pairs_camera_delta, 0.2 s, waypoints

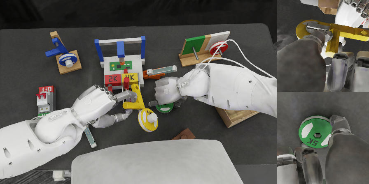R 98 36 874, 2 21 98, 99 10 -4, 71, tips -49 -51 203, -45 -130 201, -16 -72 106, 1 -77 95, 21 -84 84. L -19 41 677, 78 4 63, 23 -95 -22, 17, tips -42 82 195, -41 109 195, -17 71 106, 1 78 96, 18 81 87. Camera 840, 0 -37 -93

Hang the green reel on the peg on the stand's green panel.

R: position x=+0 y=-4 z=-12 rotation rx=-0.1 ry=-0.1 rz=-0.1 grip=-16 thumb thumb_x=+0 thumb_y=+0 thumb_z=+0 | L: position x=+0 y=+0 z=+0 grip=-17 thumb thumb_x=+0 thumb_y=+0 thumb_z=+0 index index_x=+0 index_y=+0 index_z=+0
